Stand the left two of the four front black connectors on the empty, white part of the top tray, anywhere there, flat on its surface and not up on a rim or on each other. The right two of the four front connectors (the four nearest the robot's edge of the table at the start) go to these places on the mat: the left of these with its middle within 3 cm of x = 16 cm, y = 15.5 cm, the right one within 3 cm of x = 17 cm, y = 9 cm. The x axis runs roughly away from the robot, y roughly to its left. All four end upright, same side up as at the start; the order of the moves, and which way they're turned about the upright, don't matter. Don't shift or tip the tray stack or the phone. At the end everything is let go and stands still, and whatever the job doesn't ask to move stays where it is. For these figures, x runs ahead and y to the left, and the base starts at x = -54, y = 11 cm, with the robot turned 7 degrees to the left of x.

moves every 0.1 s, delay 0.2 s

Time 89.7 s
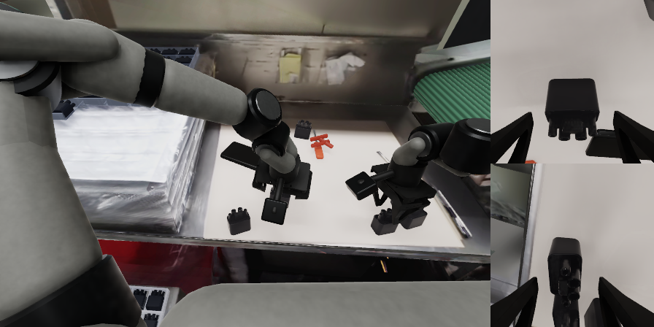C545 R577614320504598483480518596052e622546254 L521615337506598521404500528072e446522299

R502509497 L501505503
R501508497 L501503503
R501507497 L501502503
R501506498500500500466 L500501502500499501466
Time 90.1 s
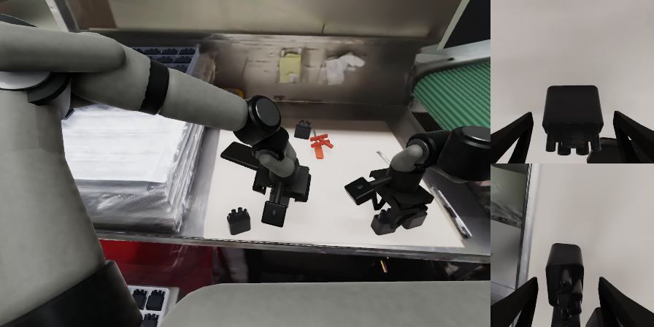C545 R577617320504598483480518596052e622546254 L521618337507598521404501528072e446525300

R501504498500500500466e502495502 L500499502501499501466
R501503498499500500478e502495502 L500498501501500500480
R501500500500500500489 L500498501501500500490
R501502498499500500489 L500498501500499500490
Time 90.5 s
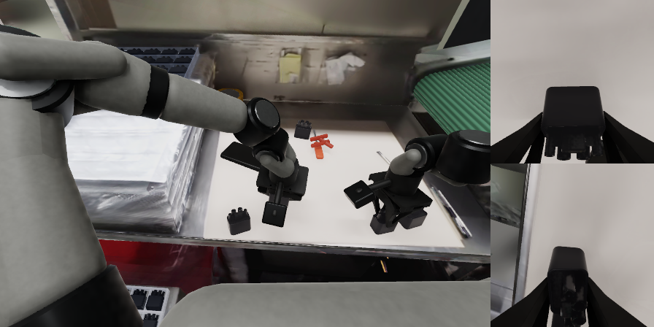C545 R577618319504598483479518596030e622546254 L521619338506598521404500527048e446526300

R501503497498500500489 L501498501500499500490
R501492499 L500486501
R501483499 L500473501
R500471502 L500459501e498471492
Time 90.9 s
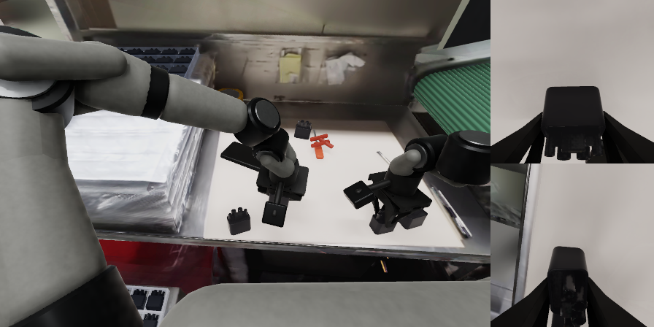C545 R577617318504598481480520596030e622546253 L522617337506598520404500527048e446523299

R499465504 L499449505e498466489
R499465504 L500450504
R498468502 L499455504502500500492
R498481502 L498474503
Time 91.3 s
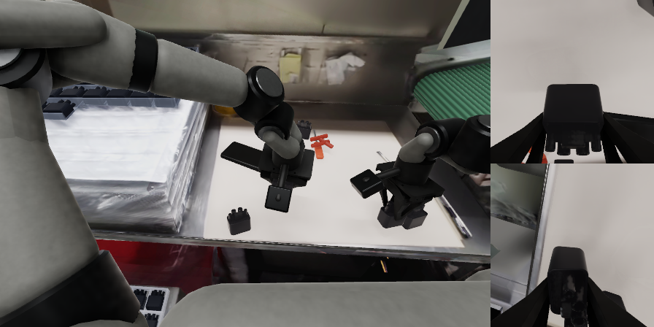C545 R578607319504598481481519596030e622546251 L522602337506598521404500527036e445517297

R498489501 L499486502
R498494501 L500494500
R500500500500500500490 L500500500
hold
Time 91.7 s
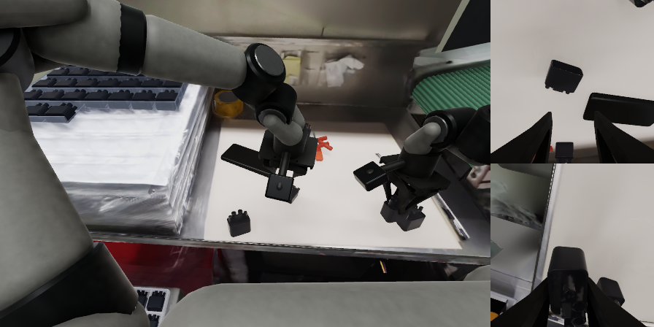C545 R578605319504598481481519596030e622546251 L522598338506597522404500527037e445514296

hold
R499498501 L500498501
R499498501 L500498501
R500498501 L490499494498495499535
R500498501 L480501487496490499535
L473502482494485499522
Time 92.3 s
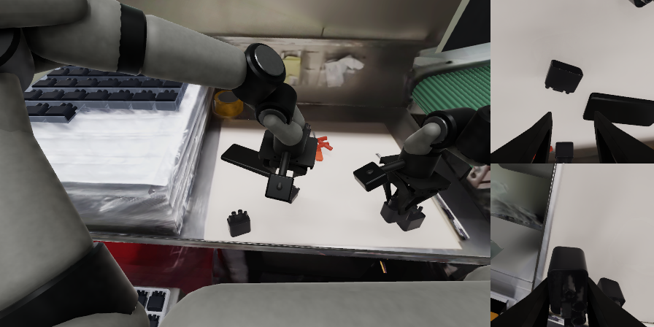C545 R578605319504598481481519596030e622546251 L521598338506597522403501526050e442515295

L472502483493482499500
L473502483493482499500
L474503484493482499500
L476503485493482499500
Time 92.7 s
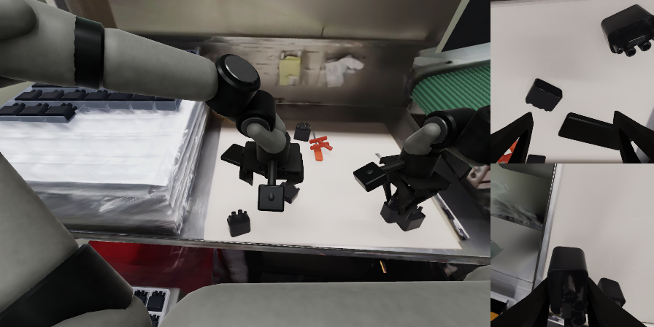C545 R578605319504598481481519596030e622546251 L511600330503599513400503503072e434516289

L478503487494484500500e484499486
L484502490496489500500e489497489
L489502493498492501500
L491504495498493501500
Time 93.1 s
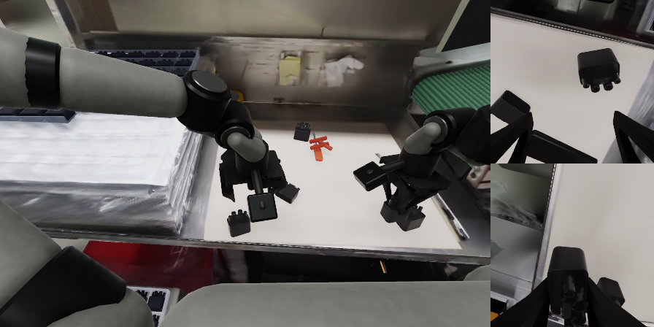C545 R578605319504598481481519596030e622546251 L502603324502600505402503481072e427518284

L492505495497494501500
L493505495498495500500
L494504495498496500500
L494504496498496500500
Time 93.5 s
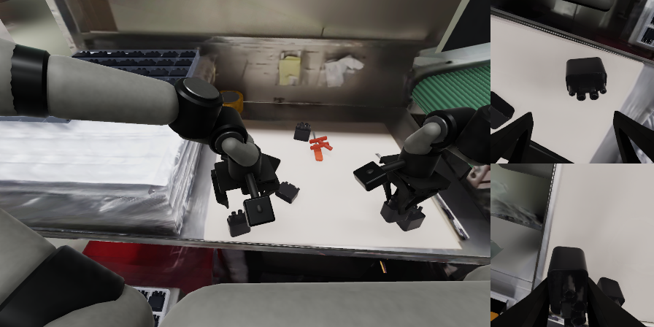C545 R578605319504598481481519596030e622546251 L499604323501600503404501473072e425518282

L494504497498495500500
L494506494498495500500
L496504495498497500500
L499501497
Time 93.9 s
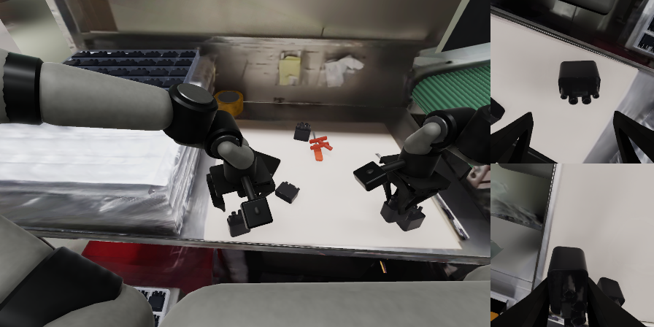C545 R578605319504598481481519596030e622546251 L497606322500600502405501468072e424519281

hold
L499500498
L499500498
hold
L499506498
L499511497
L499518498
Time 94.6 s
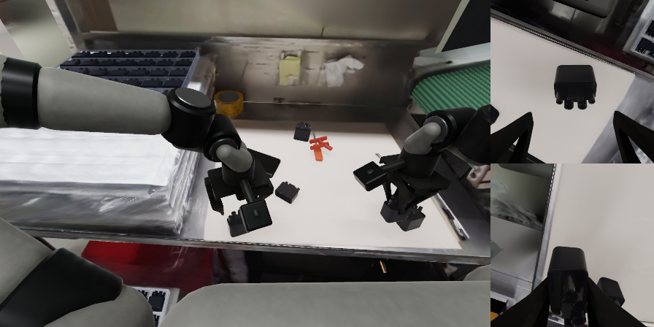C545 R578605319504598481481519596030e622546251 L497608321500600500406500467072e423521281

L499521498500500500500
L500521497e508499510
L501519498e510496511
L501514500
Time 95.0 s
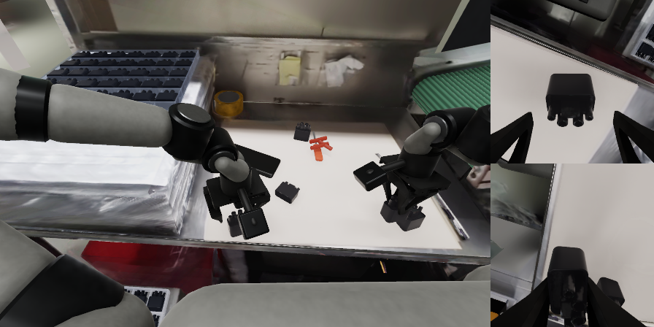C545 R578605319504598481481519596030e622546251 L496615320501600499406500465072e424523283

L501510501
L501508501
L501507501e509493508
L502505501e510490508
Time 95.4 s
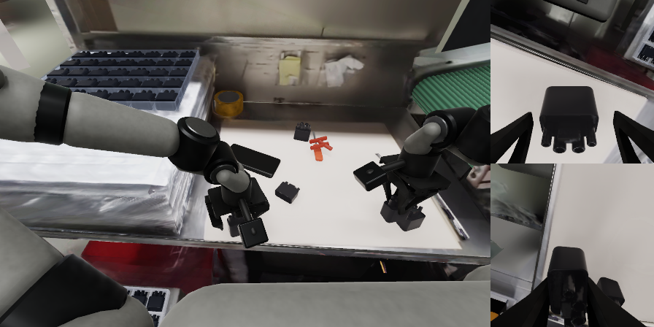C545 R578605319504598481481519596030e622546251 L496620319500600499406500466072e426523286

L501502502
L502499503502501500466
L501498503501501500466
L501498503501501500479
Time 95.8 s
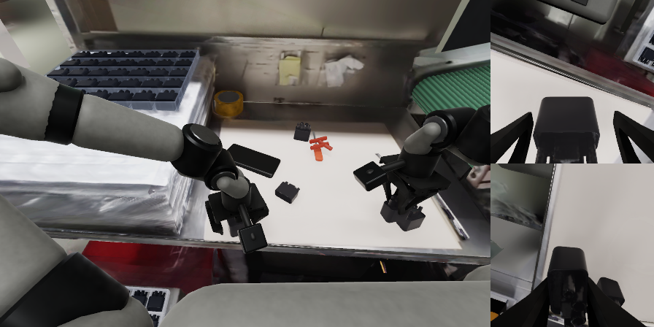C545 R578605319504598481481519596030e622546251 L496622319500600498406499466059e428522287

L502498502501501500490
L502498501501501500490
L501498501501501500490
L501485501
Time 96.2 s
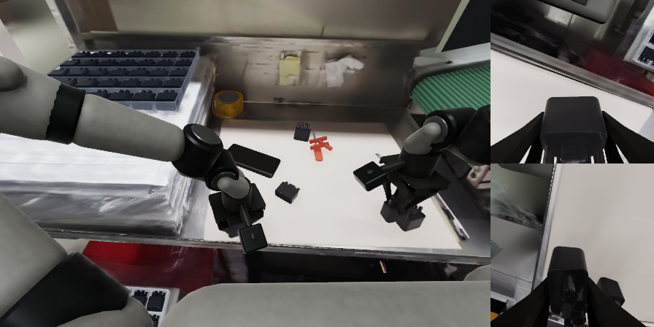C545 R578605319504598481481519596030e622546251 L496622319500600499406499466048e428521287

L500473501
L500458502
L499452502
L500452503
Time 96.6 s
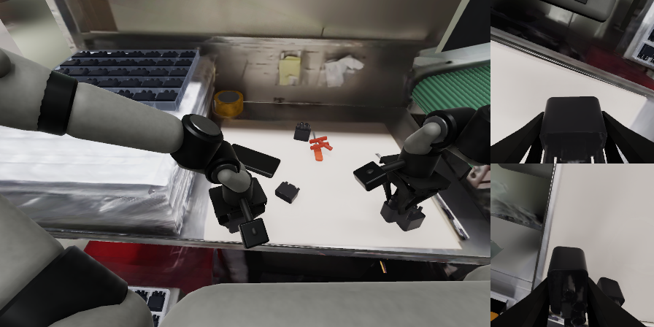C545 R578605319504598481481519596030e622546251 L496614319499600499406499467048e427517285

L499456503
L499474501e490502489
L499489501e492508495
L499500498
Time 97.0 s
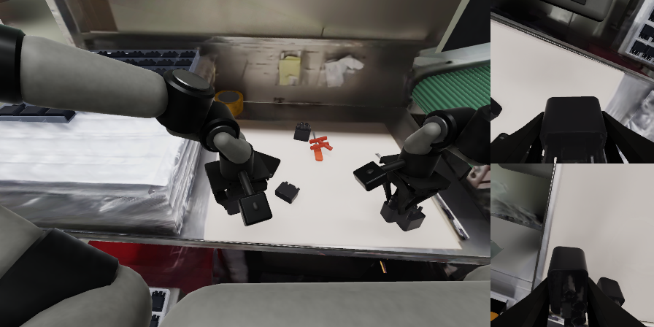C545 R578605319504598481481519596030e622546251 L496598320499600501405499468048e425512279

L498501499
hold
hold
hold
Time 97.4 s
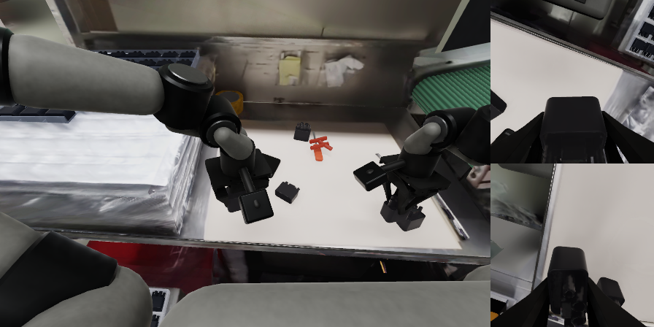C545 R578605319504598481481519596030e622546251 L497598319499600500405499468048e424513278

hold
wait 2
R487498502500497500490 L495485502500498500490
R475497505500495500490 L491471504500497500490
R481496504500495499490 L494474505
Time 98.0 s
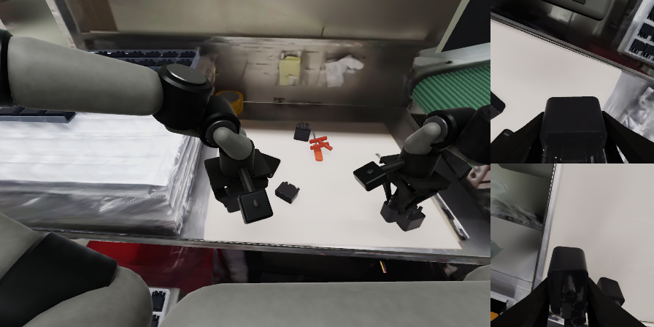C545 R576605319503598482480518596030e622544253 L495598319499600499406498467048e423513277

R481497504500494499490 L493473507502498500490e489507488
R473498505500493500490 L488470505500497500490e487511486
R469496507500491499490 L487464508501496499490
R483496507501494499490 L491478504
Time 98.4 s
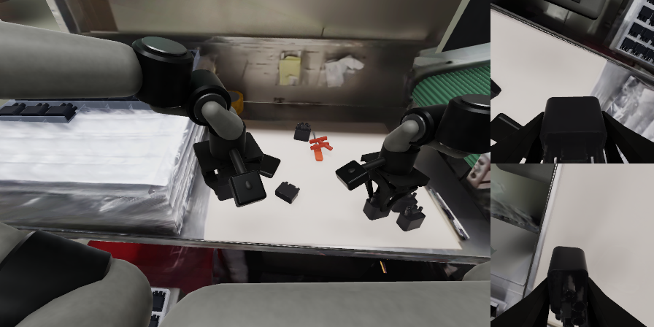C545 R565605320504598481471519594030e619533262 L491586321499600499407498463048e419514272

R482498505500494499490 L488478507501498500490
R474499504500491500490 L481477508500497500490
R467498506500488499490e480485527 L476471513501495500490e490508487
R480501502499493500490 L487480508502497500490
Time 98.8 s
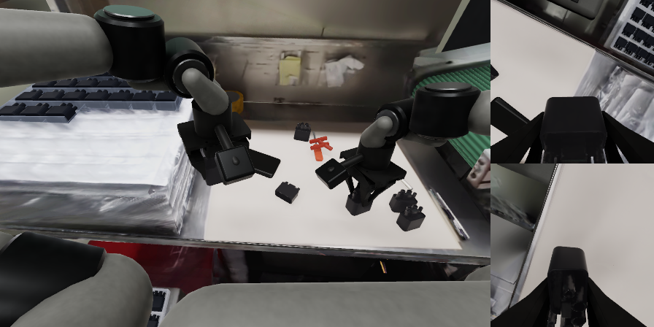C545 R557603324507599485462517591030e614525271 L485578324498600498409498459048e416517268

R480502501498493500490 L484486508501497499490
R473501503498491501490 L476486510501497500490
R466498506500488500490 L469484514501495500490
R480500502499492500490 L481487510502497500490
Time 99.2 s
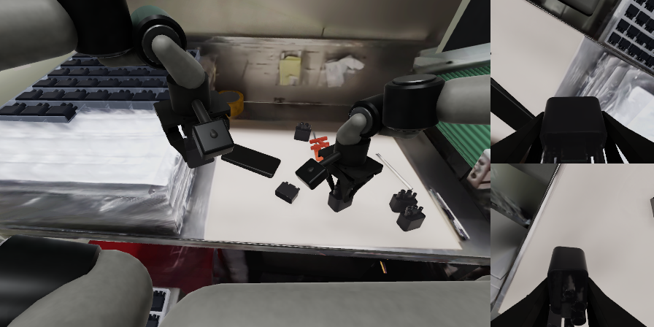C545 R547602326509599485452517586030e608521278 L477572327499600498411498454048e413520265

R480501502499492500490 L481491510501497500490
R473499505499491500490 L473492513501497501490e497498495
R465498505500488500490e471486522 L466492516502495501490e496498494
R478500501499492500490e480489514 L481490510503498501490
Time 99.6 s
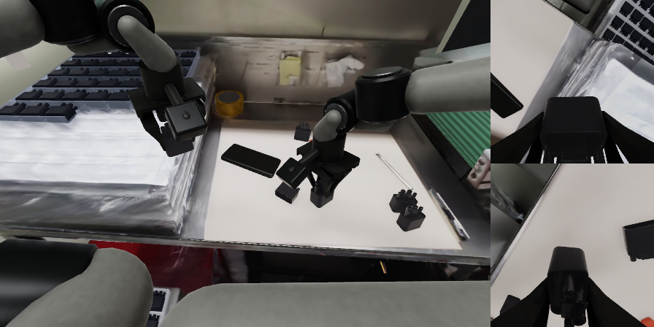C545 R538602329511599487442517580030e600518285 L466570332499600497414498449048e411523262

R480500503499492499490 L481489511503498501490
R473499507500491500490 L473493513501497501490
R466501505499489500490 L466495516501495500490
R478504499498493500490 L480496509501497500490
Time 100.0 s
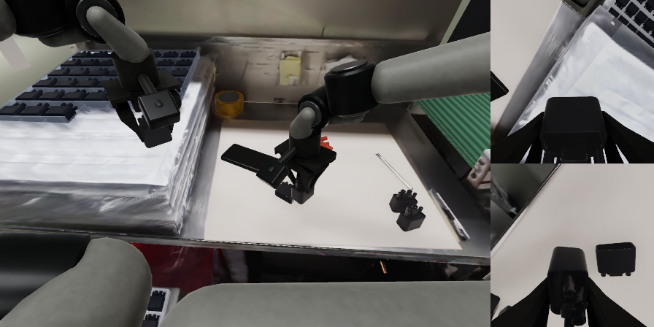C545 R528601331512599489433517572030e592515292 L456568336498600499417498445048e410523261

R481507500498495500490 L480497509501497501490e500490499
R477509502499493500490 L472499512501497501490e501487500
R471511502499491500490 L469493517503497501490
R481508499499494500490 L483486514504499500490
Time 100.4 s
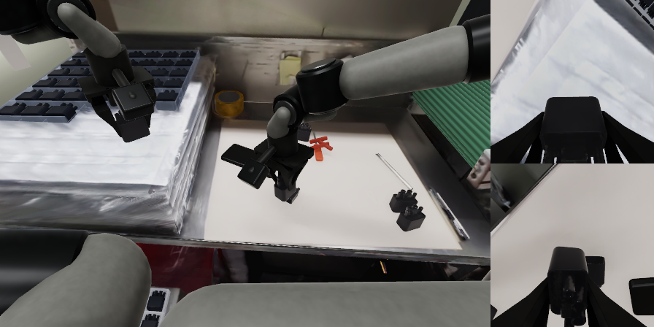C545 R519603333514598489427518566030e584516297 L444571339498600495420495440048e410523261

R488512499500496500490 L482495511502498500490
R488517500500495500490 L475502513501498501490
R492517498498497500490 L478501513e506480505
R498520495497500500490 L484506508500499500490e507478506
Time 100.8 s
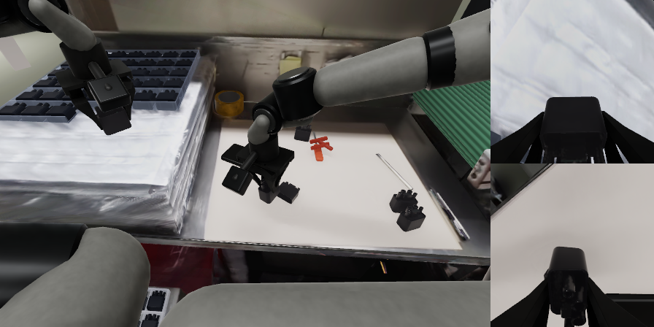C545 R512607334515599492420517558030e580522300 L434567345498600500423499437048e410521261

R501517497 L484502509
R500514498 L488498512503501501490
R500514499 L493509508
R502514498 L500513503e506493503
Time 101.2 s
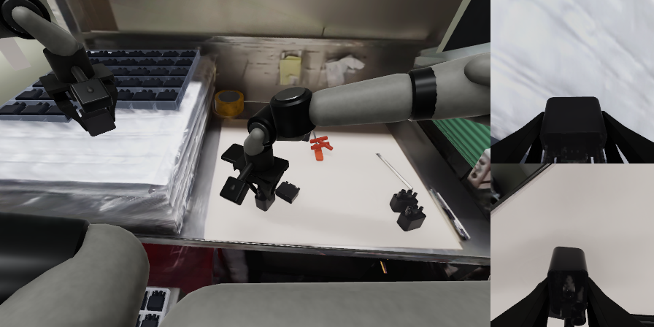C545 R511614333515598490420518557030e582533301 L425571348497600500424498435048e412517264

R502512498 L502514501e505489502
R502510499 L501506502
R501509499 L506498504503502501490
R501507498 L503500503
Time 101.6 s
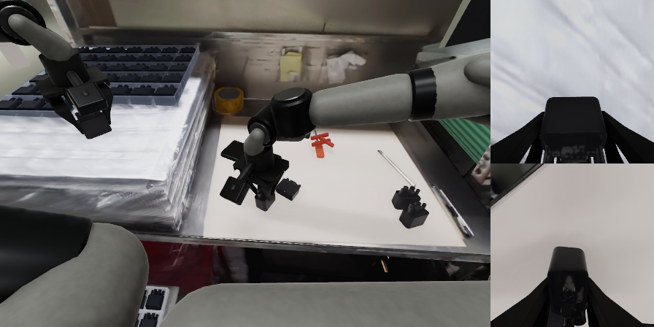C545 R508618338514598490420517558030e578537307 L421578353499600498425498434048e410517270

R501507498 L503502502e504492501
R501505498499500500515 L502501502501500501515e504490501
R500504498499500500515 L502498501501501502515
R500504498500500500512 L502498501501501501512
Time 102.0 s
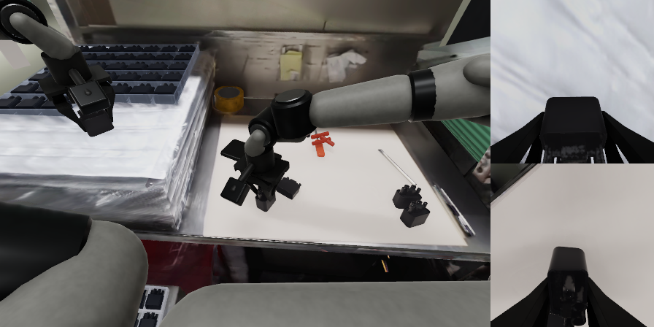C545 R508618338514598490420517558031e578536307 L421577354499600500425499434051e411515270

R500503499 L502499502
R501503498 L502498502
R501503499 L502498502
R500503499 L502499502
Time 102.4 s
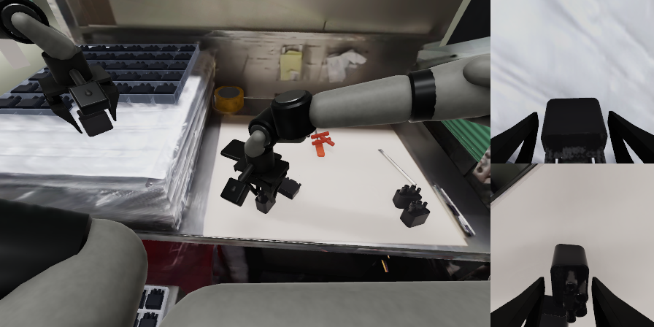C545 R508618338514599490420517558041e578536307 L422577353498600499424498435062e412514270

R498489500 L501485501
R497475503 L501472501
R494462505 L502461500
R494457506e493463497 L500459500
R497472505e493470498 L499475500e512479501
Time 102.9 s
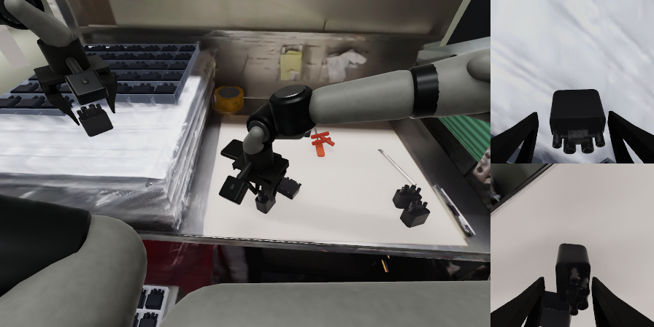C545 R507612337515598490420518557040e577533306 L423568354498600500424499435062e413510270

R499488505 L499492500e508486502
hold
hold
L500502499
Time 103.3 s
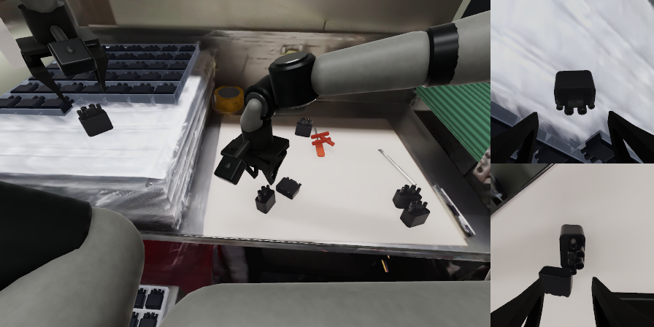C545 R506604339515598491421518558041e576526305 L422561354496600500424497435062e416505270

L500502499
L501502500
hold
hold
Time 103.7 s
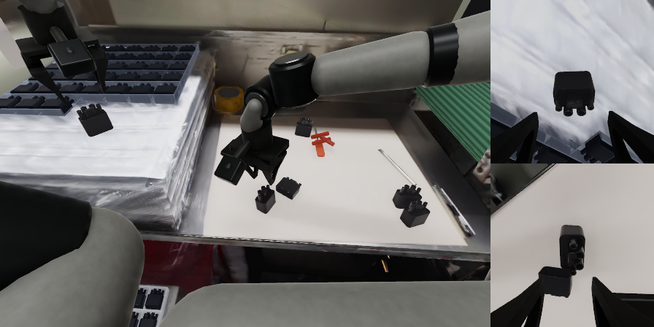C545 R506604339515598491420518558041e576526305 L422561354497600500424498435062e416505270

hold
R507500504495501506529
R514499509490501511529
R520498514488505514518e522507492
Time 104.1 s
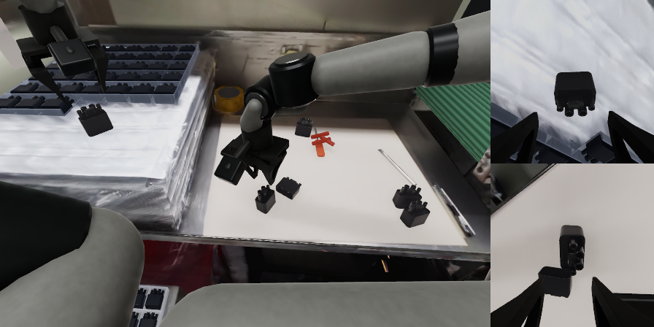C545 R506604338513598488418518555051e578526305 L422561354497600500424498435062e416505270

R519497512487505515500e517504493
R514497511488503515500
R513497513489504515500
R515503508487503515500e507512499
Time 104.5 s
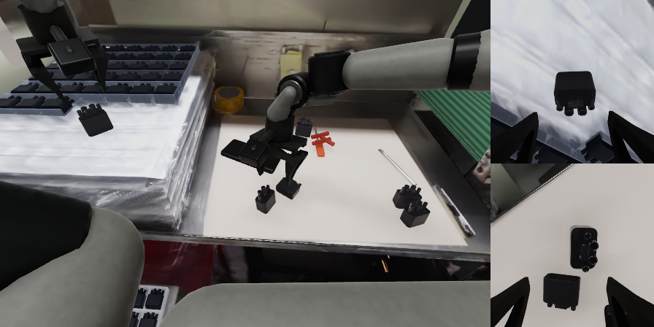C545 R512604343491595470418511557066e584530303 L422561354497600500424498435062e417505270

R516507507486503514500e503511502
R514504509488503513500
R510502508490502512500
R509507503491501508500e495507506
